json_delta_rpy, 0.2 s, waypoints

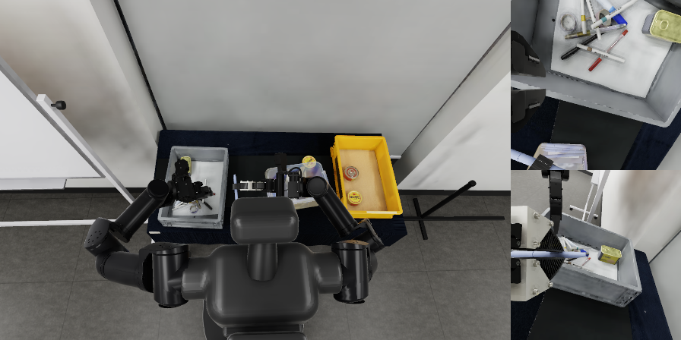R 453 82 218, 28 74 -62, 27 -68 -68, 9. L 421 208 189, 23 -31 -92, 23 -90 37, 17. Camera -124 36 1492, 46 -3 -89, -2 -100 2

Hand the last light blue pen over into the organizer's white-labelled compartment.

{"right": {"position": {"x": 24.8, "y": -66.2, "z": -0.9}, "rotation": {"roll": -6.5, "pitch": 0.2, "yaw": -0.5}, "grip": 0.00}, "left": {"position": {"x": 19.0, "y": -6.6, "z": -23.1}, "rotation": {"roll": 3.9, "pitch": 1.7, "yaw": 11.0}, "grip": 0.21}}
